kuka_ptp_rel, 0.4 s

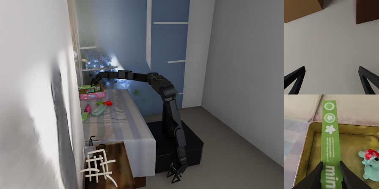R joints -83 54 72 -53 -79 12 49, 762 -474 140, 73 11 -67, 17 -98 3, 26. L joints -8 -19 7 1 -4 0 59, 156 455 -492, 79 20 -58, 0 -95 -32, 99. Torso joints 253. Base. Camera 717 1547 796, -25 -90 -37, -96 27 0

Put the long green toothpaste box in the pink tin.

R: PTP_REL {A1 3.42, A2 1.29, A3 -3.81, A4 3.67, A5 1.24, A6 1.18, A7 -1.85}
R: GRIP(0.0)
